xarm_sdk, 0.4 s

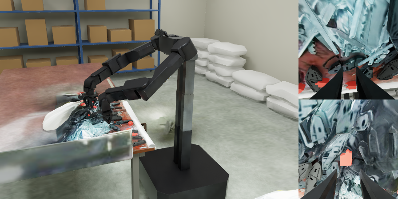R 694 -125 98, 8 5 -100, 64 -77 2, 39. L 601 95 61, -17 -14 -98, 4 -99 14, 22. Base. Camera 858 1684 796, -30 -89 -34, -95 32 0
right.set_servo_cartesian([693.6, -124.9, 98.5, 179.0, -5.5, 39.6])
right.set_gripper_position(328)
left.set_servo_cartesian([600.9, 94.7, 60.6, 171.9, 9.9, 0.7])
left.set_gripper_position(187)
base.move(0.0, 0.0, 0.0)

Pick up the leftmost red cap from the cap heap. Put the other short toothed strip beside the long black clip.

right.set_servo_cartesian([697.2, -125.7, 88.2, 179.3, -5.7, 37.5])
right.set_gripper_position(337)
left.set_servo_cartesian([606.6, 94.1, 55.3, 172.1, 9.4, 0.7])
left.set_gripper_position(199)
